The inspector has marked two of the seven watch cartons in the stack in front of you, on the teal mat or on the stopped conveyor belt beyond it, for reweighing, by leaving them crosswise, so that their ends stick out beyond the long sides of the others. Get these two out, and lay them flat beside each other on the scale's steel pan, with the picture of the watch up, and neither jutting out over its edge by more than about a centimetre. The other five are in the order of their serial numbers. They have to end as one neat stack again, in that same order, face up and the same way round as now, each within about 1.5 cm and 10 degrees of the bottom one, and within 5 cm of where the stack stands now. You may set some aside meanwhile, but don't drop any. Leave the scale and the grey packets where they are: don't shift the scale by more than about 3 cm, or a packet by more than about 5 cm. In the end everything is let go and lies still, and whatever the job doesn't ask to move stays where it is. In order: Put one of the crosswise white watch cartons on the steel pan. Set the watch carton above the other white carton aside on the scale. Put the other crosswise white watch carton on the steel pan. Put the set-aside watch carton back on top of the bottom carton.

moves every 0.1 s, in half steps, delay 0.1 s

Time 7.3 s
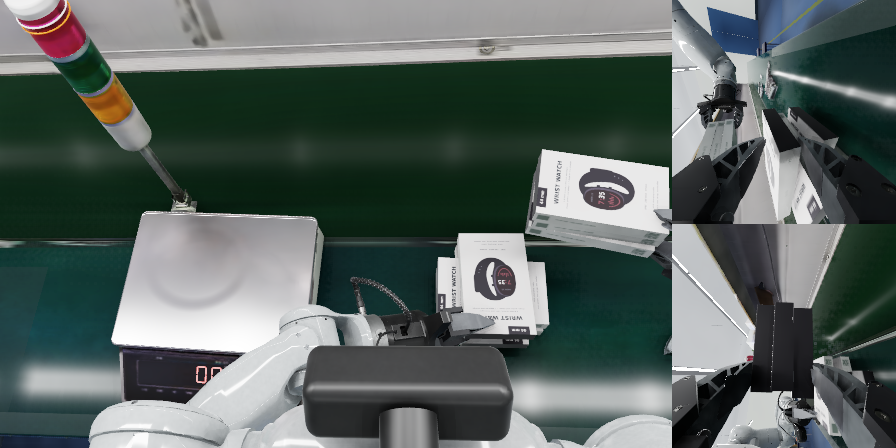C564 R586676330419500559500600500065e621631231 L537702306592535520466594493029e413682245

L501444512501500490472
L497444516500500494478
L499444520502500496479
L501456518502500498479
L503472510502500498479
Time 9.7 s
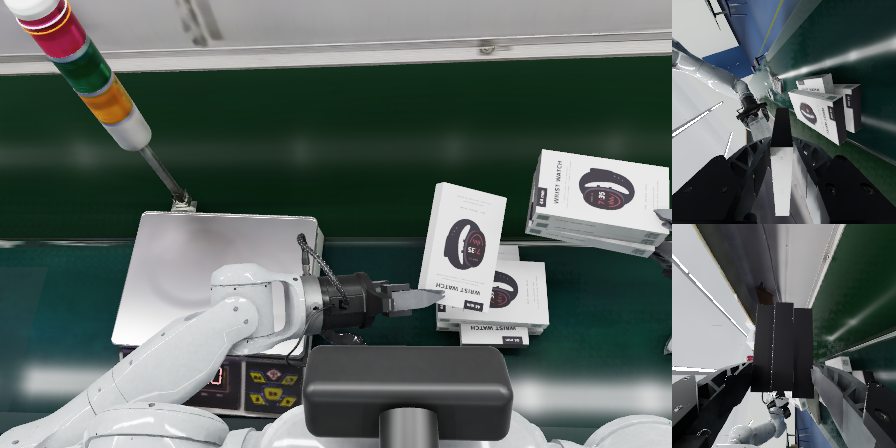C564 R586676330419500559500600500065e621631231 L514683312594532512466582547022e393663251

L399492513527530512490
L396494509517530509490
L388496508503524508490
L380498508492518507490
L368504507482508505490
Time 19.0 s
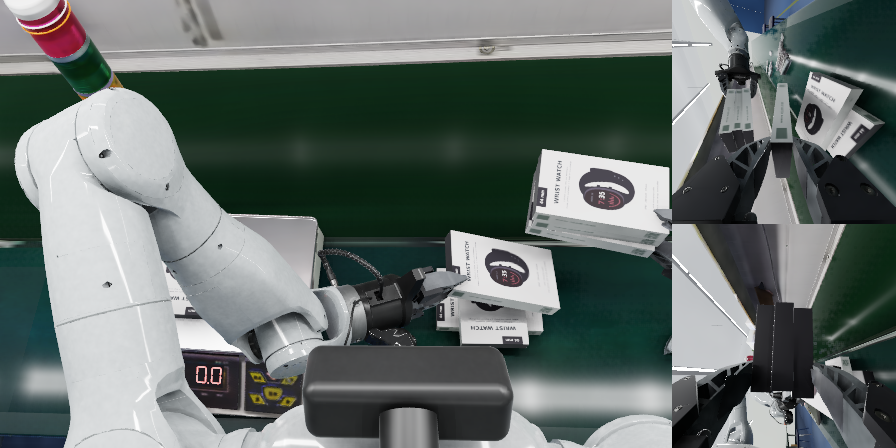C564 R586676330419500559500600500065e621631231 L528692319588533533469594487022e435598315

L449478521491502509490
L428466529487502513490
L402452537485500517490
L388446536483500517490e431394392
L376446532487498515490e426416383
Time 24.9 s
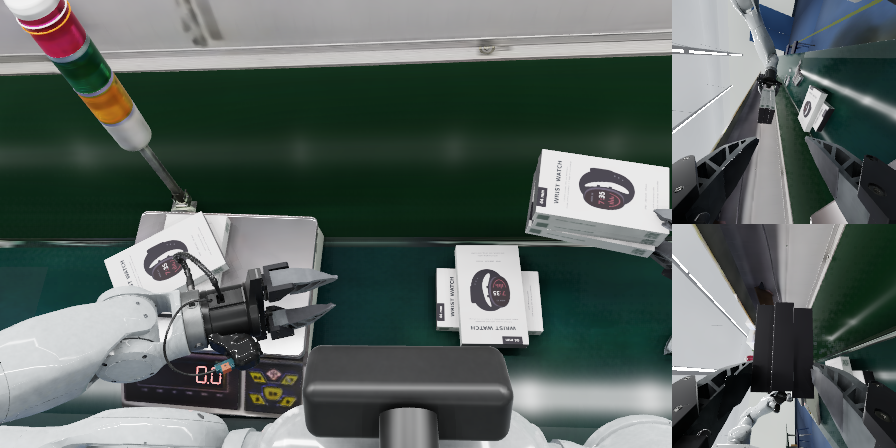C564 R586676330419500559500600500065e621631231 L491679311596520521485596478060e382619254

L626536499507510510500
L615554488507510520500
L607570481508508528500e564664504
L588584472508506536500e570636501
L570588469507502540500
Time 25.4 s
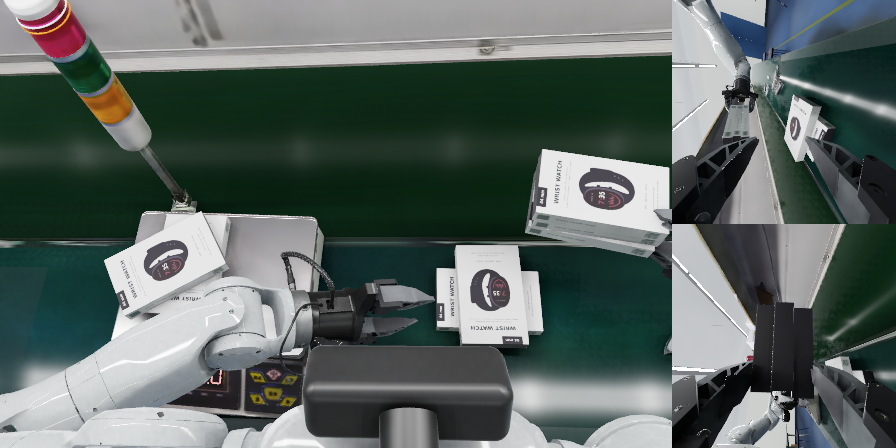C564 R586676330419500559500600500065e621631231 L518697308590541516461591486060e390658257

L548570469504504532500
L532544474501504520500
L511524489501500512500
L504506494
hold
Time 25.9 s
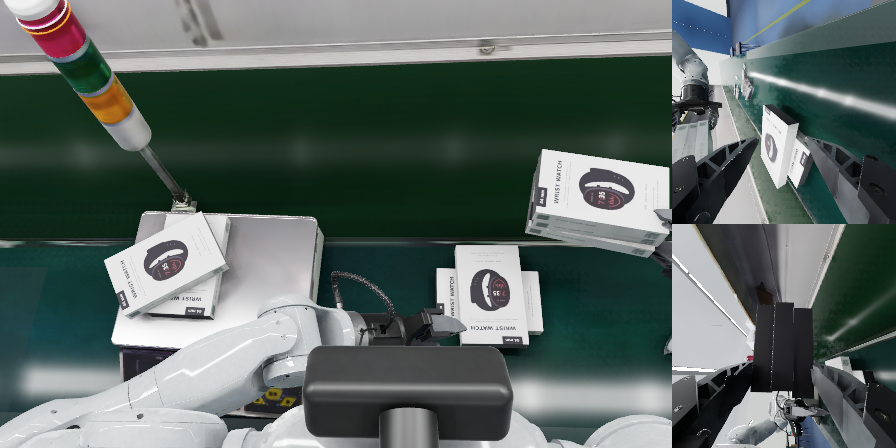C564 R586676330419500559500600500065e621631231 L525708304581556516445583489060e400671259

hold
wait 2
L508508499
L516514503
L530520506
L539526507
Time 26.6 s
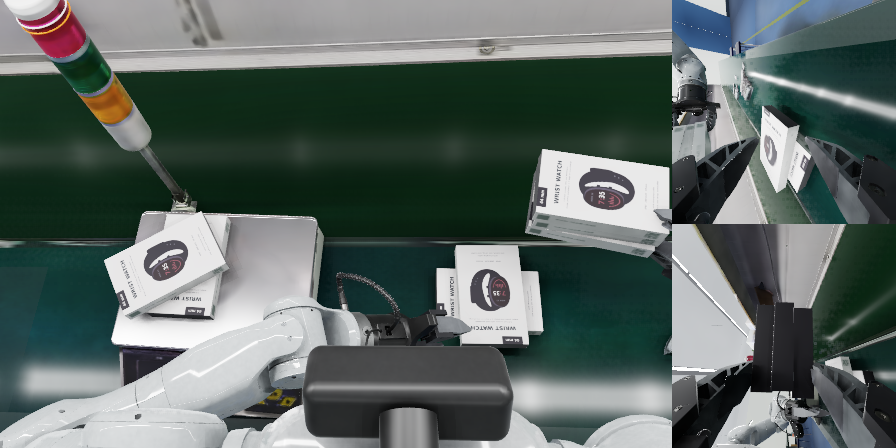C564 R586676330419500559500600500065e621631231 L528710304581556516445583489060e403674259

L538526505
L534524506
L531520508
L528516506
L518512505
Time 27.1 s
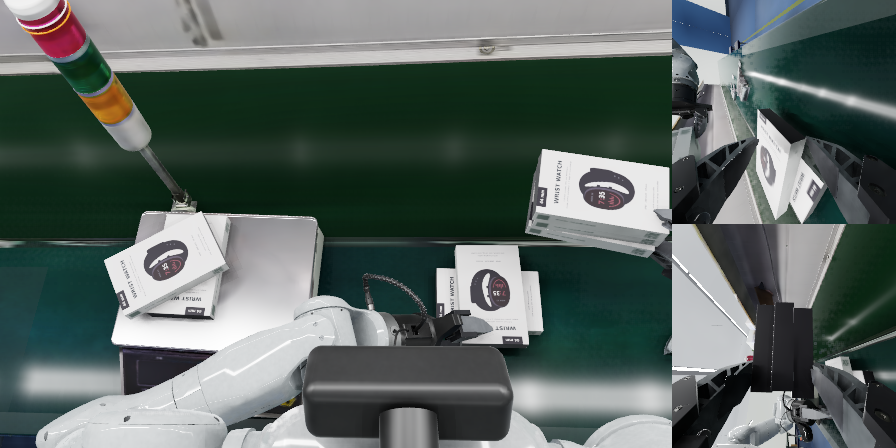C564 R586676330419500559500600500065e621631231 L536716306581556516445583489060e410679261

L512508503
L506498504502500496483
L502488502502500494483
L498478500501500490460
L498464500503500486460
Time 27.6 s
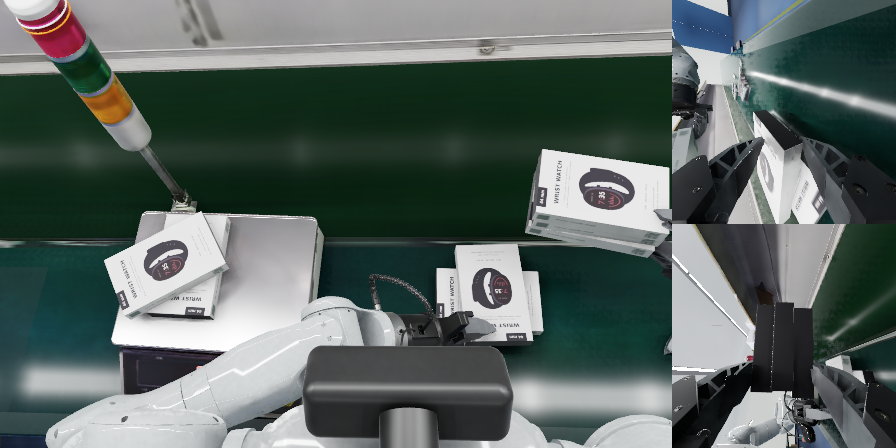C564 R586676330419500559500600500065e621631231 L538714306584552517449585490034e411680261

L498458502503500486467
L500458504501500486472
L503452510499500488475e500500494
L501448516499500492478e504504500
L503452520502500494479
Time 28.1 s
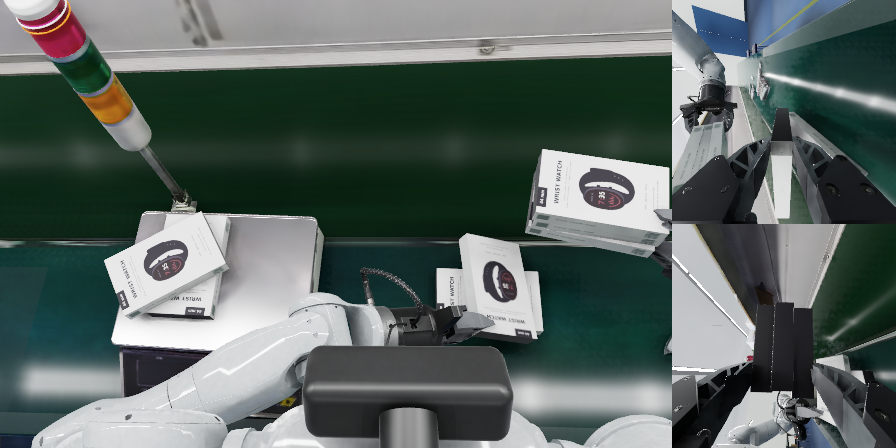C564 R586676330419500559500600500065e621631231 L538704307588544517457590491022e409679260

L503460516502500496479
L503478510500500498479
L502486504
L502492502
L502494502
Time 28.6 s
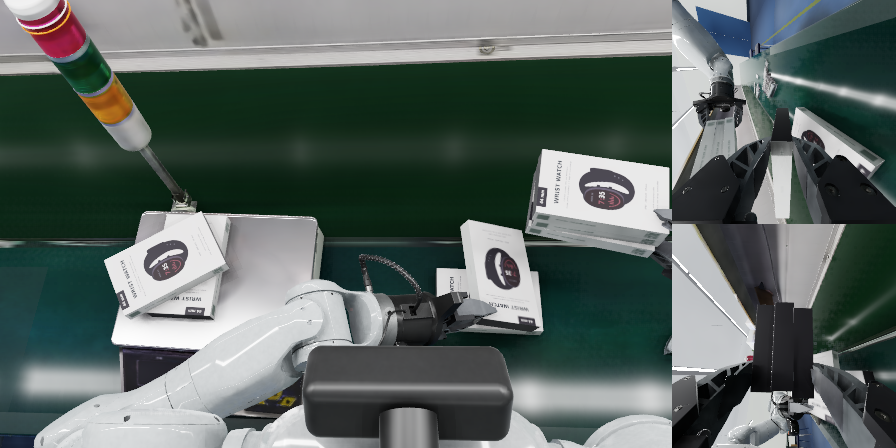C564 R586676330419500559500600500065e621631231 L538699309589543517458590492022e409679261

L502494502
L502494502
L502496502
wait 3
L486492497502502498490
L472484494506504496490
L439474492508508495490
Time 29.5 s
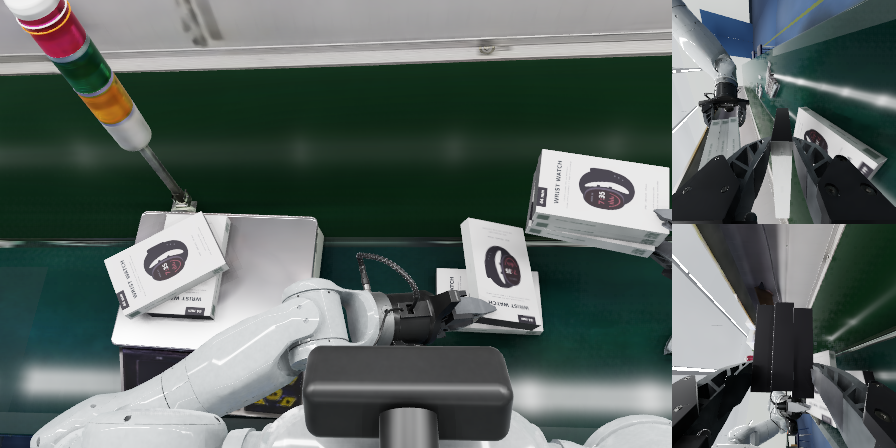C564 R586676330419500559500600500065e621631231 L536697309590540517460592494022e405674260

L415464490508512493490
L387460496506512496490
L371458495504512498490
L368464501502508502490
L370472501498504502490e439322482
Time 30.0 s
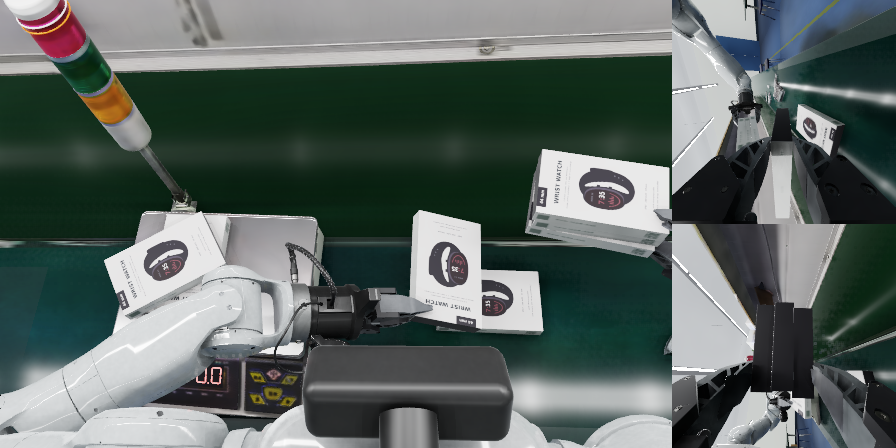C564 R586676330419500559500600500065e621631231 L508686307594534508466594501022e387646256

L372480501494502504490e466296502
L372490499492500507490
L368498499494498506490
L363506493496496506490
L363508493496494504490e535396508
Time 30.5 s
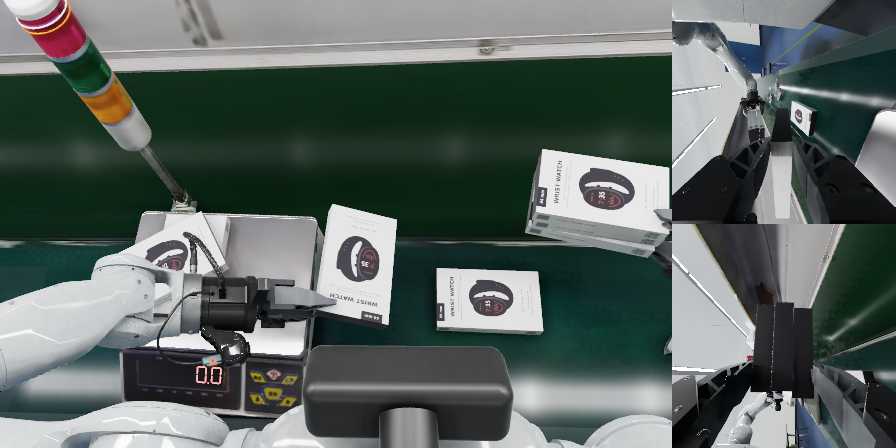C564 R586676330419500559500600500065e621631231 L476680307594534507466594498022e383604257

L365512493498492502490e526432506
L391522491498494504490
L415528492498494504490
L453528493
L476532494
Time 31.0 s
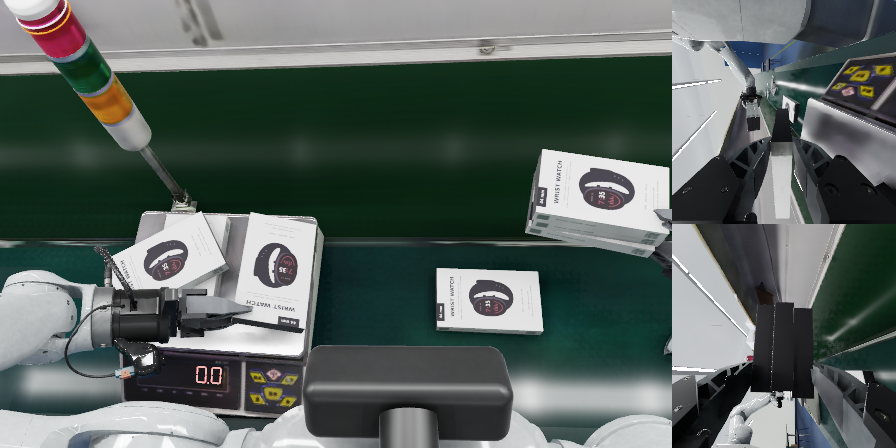C564 R586676330419500559500600500065e621631231 L453683306593534512466594496022e386593258

L492524495
L496518496
L498518496499500508529
L498520498499502514529
L496524498497500522523
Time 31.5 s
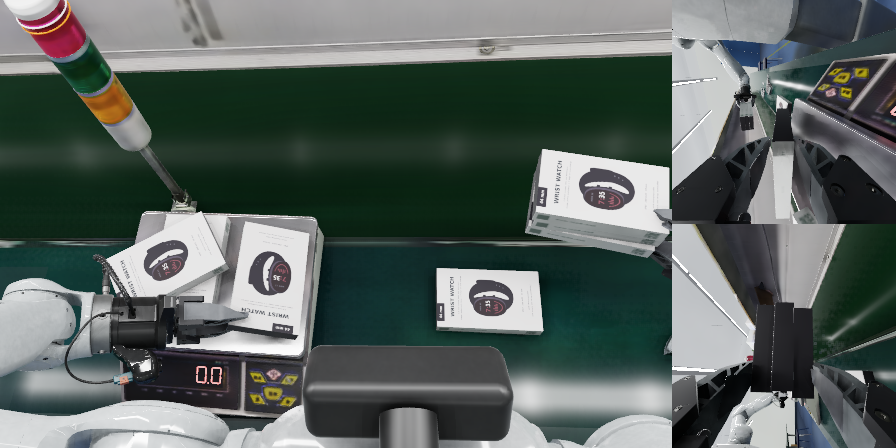C564 R586676330419500559500600500065e621631231 L452688305592538511462592495045e386594258

L492530499496500528506
L482520495497502522500
L474508496499502512500
L458498495498496506500
L447492492498492504500
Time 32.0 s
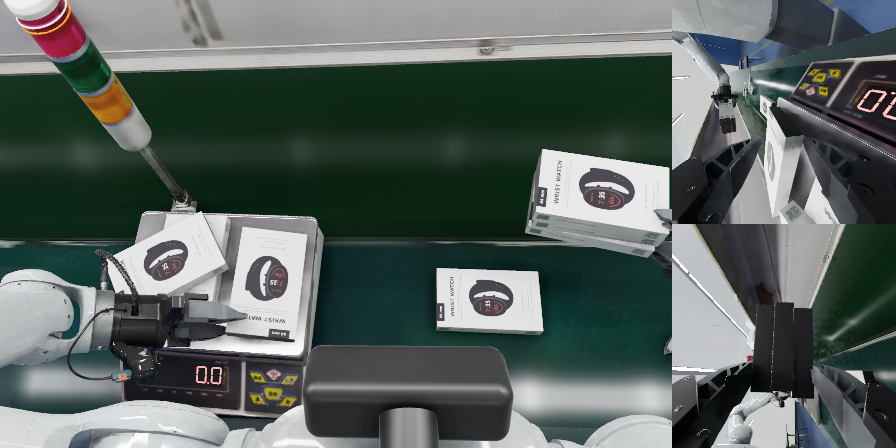C564 R586676330419500559500600500065e621631231 L447691305585551511450586493051e389588258

L423486493500474502500
L403480494500458498500
L377488492502440494500
L365496491506430494500
L365506487505430492500e493508488
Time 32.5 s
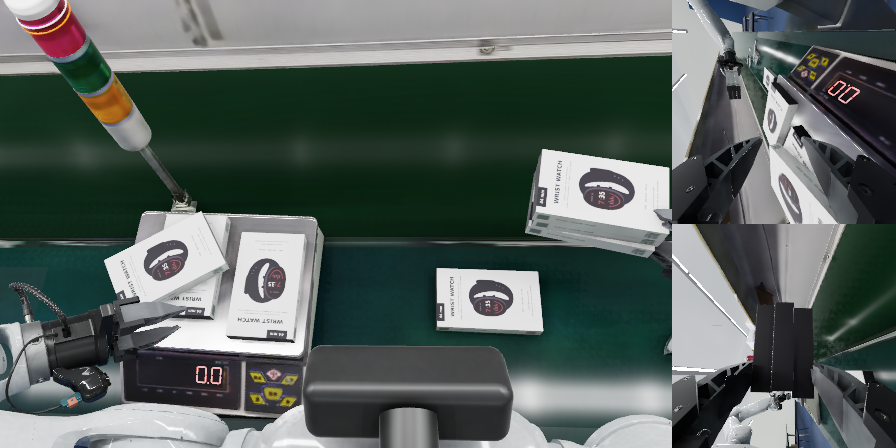C564 R586676330419500559500600500065e621631231 L422686306576545547461589478051e391583255

L371506491505434490500e485522489
L407510488503454492500
L439504492504470496500
L470502496502486498500
L490504495
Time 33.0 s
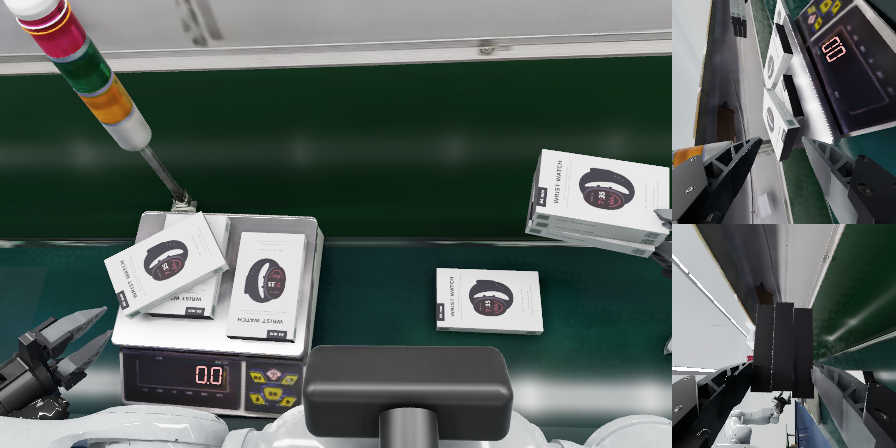C564 R586676330419500559500600500065e621631231 L402685306556537574478593471051e389586252

L498502496
L498502496
L498502496
L500502496
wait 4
L505506508
L511510515
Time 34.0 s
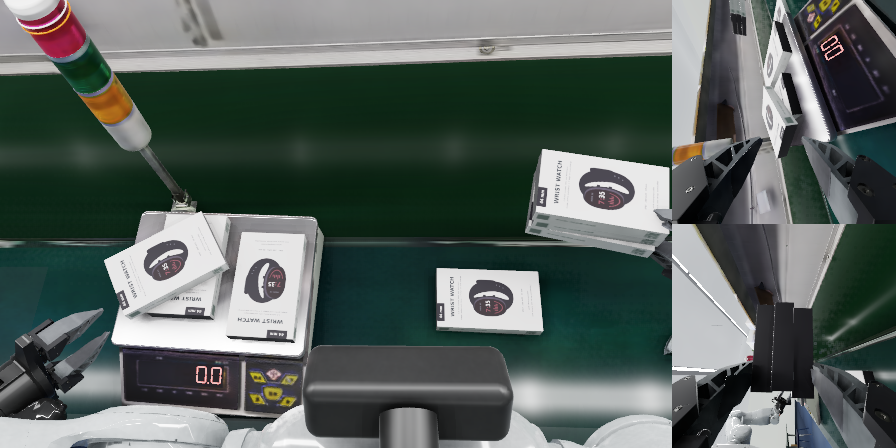C564 R586676330419500559500600500065e621631231 L402686305556538574477593470051e389587252

L522514531
L525518542
L527514542
L525510538
L520508533
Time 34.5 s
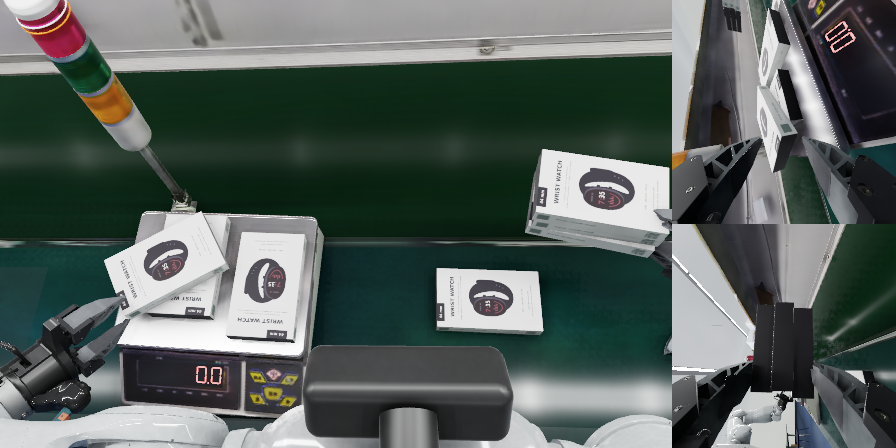C564 R586676330419500559500600500065e621631231 L407691313556538574477592470051e387590252

L520508531
L514506523
L509502517
L503494512504498498488
L501486508506498496488
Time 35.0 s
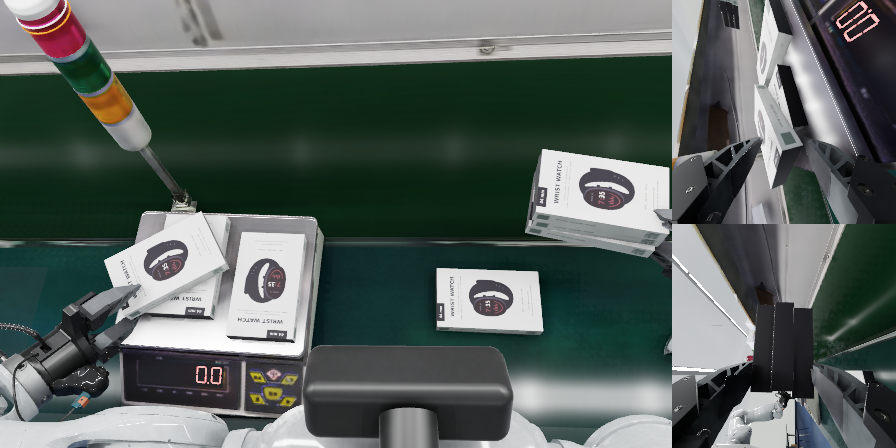C564 R586676330419500559500600500065e621631231 L410692317556537574477593470046e386592252

L500476504508500493460
L498468502509500491460
L498464500511500491469
L498462500510500493472
L498460498506500496475
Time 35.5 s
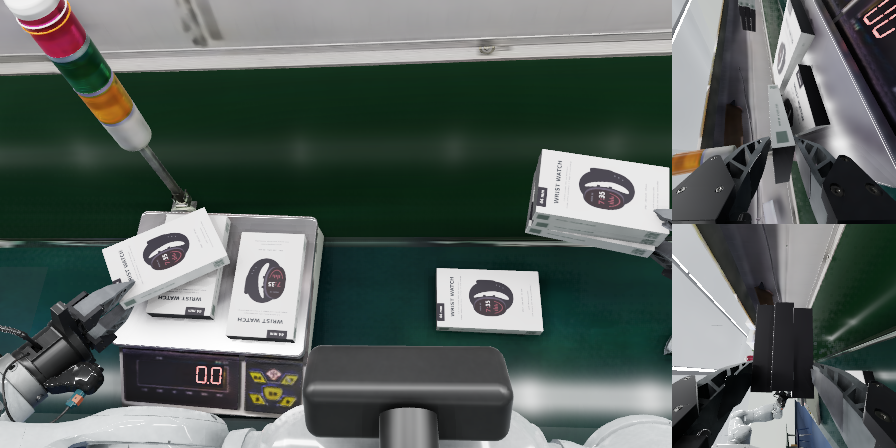C564 R586676330419500559500600500065e621631231 L410684318558527577484596479025e387590251

L500454500506500496477
L500462500504500498478
L502468502502500500479e513480479
L502482500500500500479e507490480
L500490502
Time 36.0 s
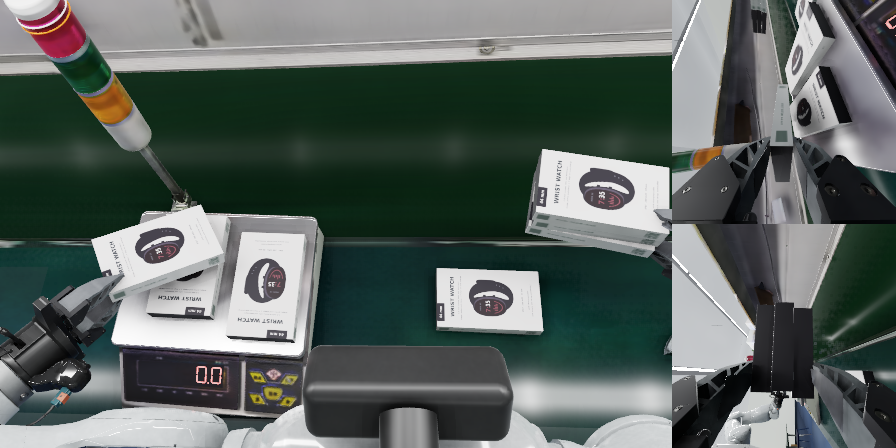C564 R586676330419500559500600500065e621631231 L410676317558525577485597480022e389586249

hold
hold
hold
L516498503500504494490
L532496502499506490490
L567492506497516484490
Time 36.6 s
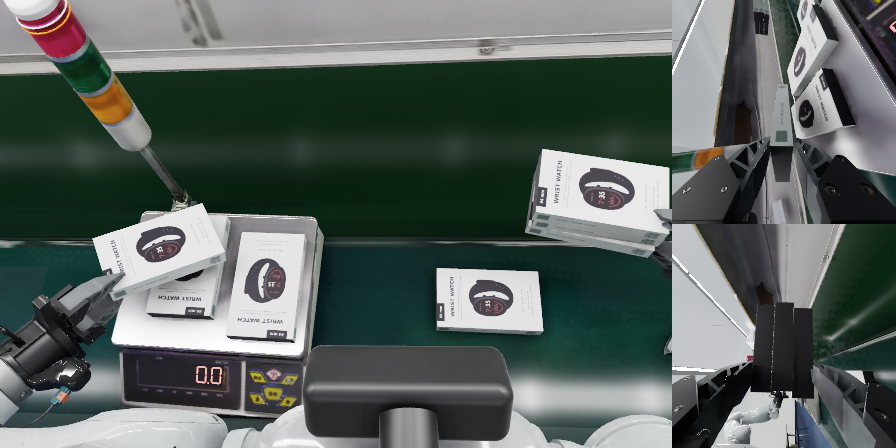C564 R586676330419500559500600500065e621631231 L413676317561523576488597480022e389586248

L593490508495522480490
L617486514497528478490
L633484513495532478490
L639482517497532482490
L640482519499530488490
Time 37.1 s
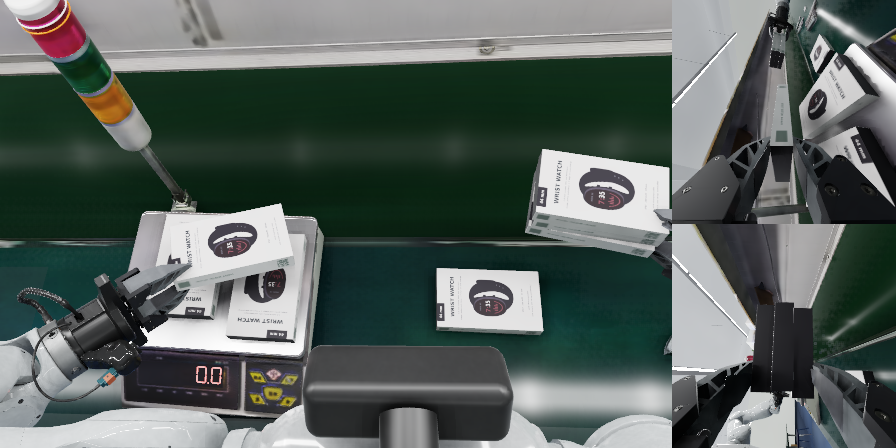C564 R586676330419500559500600500065e621631231 L442674320581516557497597476022e386592250

L640482521501528492490
L638482521504526496490
L636488519504522502490
L633492517506520506490
L631500509507516508490
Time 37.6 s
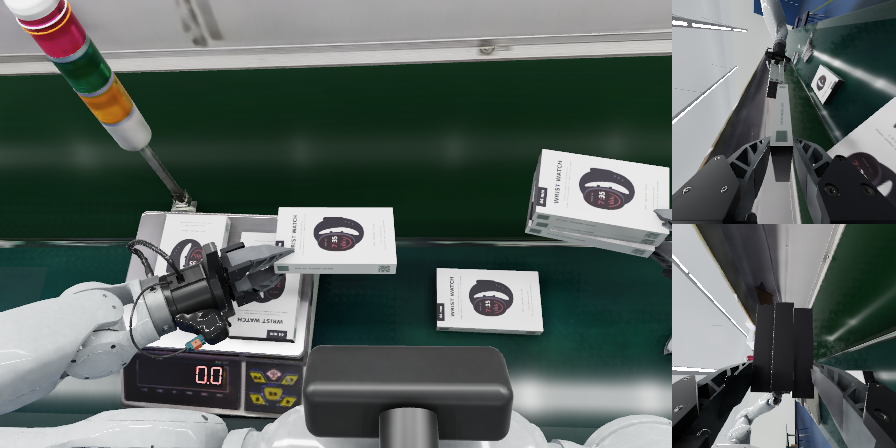C564 R586676330419500559500600500065e621631231 L477674323591519538489597478022e382610253

L627504507507514510490e491632517
L624514498507510512490
L624520496509508511490
L623534482505504514490e550686505
L621542478505502514490e574686499
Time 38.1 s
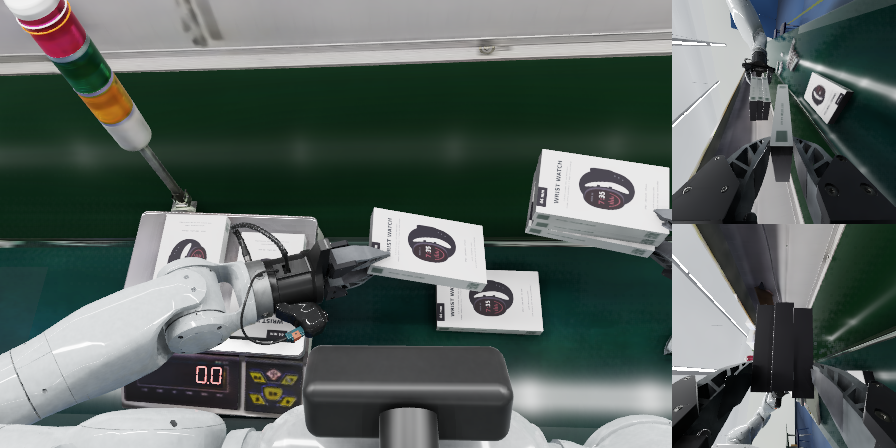C564 R586676330419500559500600500065e621631231 L508683322590532531471595485022e385643258

L607544477503496508490
L598552471501496510490
L576552473499498508490
L555546478498500504490
L527538490
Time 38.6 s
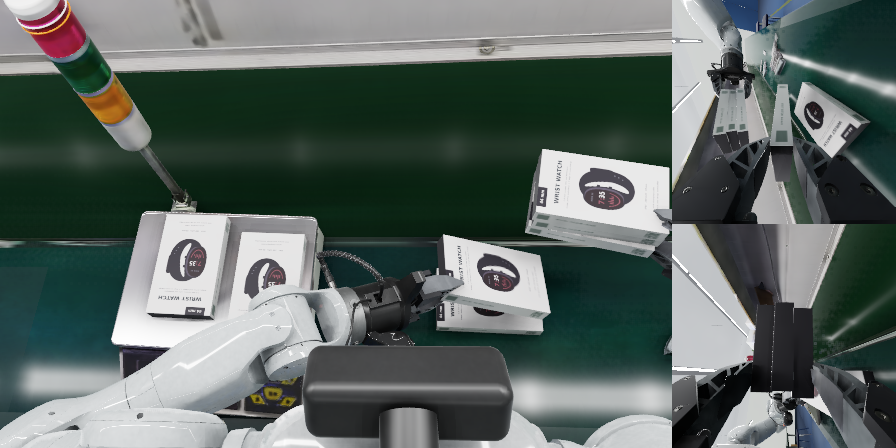C564 R586676330419500559500600500065e621631231 L529696317586539534463592486022e400672258

L512528495
L504518500
L502512498e505508488
L502510498500500500529
L500512500498498502529
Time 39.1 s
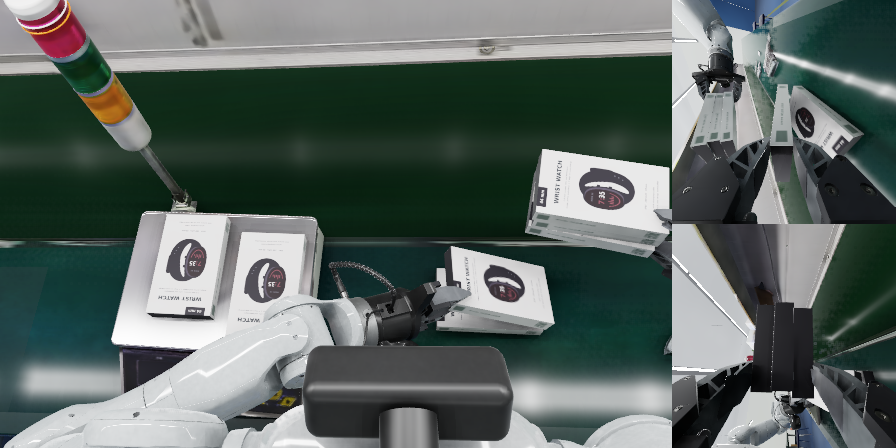C564 R586676330419500559500600500065e621631231 L530701316585540533463592486027e403675258

L498526500497498508524
L496536498495500512506
L494538496495500512500
L492536497495500512500
R490506495500500498490 L485526493495500510500
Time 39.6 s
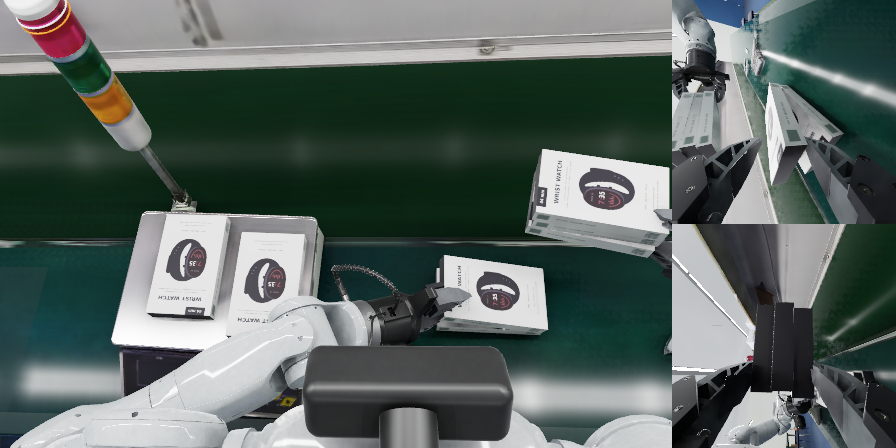C564 R586676330419500559500600500065e621631230 L528709315581550532454587482050e404675257

R479510489498498496490 L479514491496500506500
R458518477496492494490 L469502488
R442524468496490494490 L465494488
R423534459495486492490 L458478497
R413538454493484490490 L448470504498500500500
